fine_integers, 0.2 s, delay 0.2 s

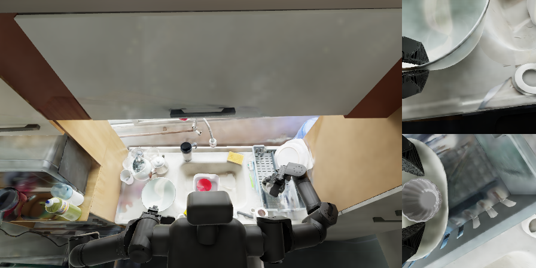R 362 -431 155, 0 0 -100, 50 87 0, 72. L 216 311 180, 40 12 -91, -91 21 -37, 5. Camera -87 10 1509, 54 1 -84, 0 -100 -1
36225,-43070,15496,-8109,-30342,-32,7196,21632,31091,17974,-17458,21089,-2333,478

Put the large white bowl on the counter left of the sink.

36259,-43077,15184,-8105,-30333,-43,7319,21260,31369,17097,-17441,21117,-2158,0
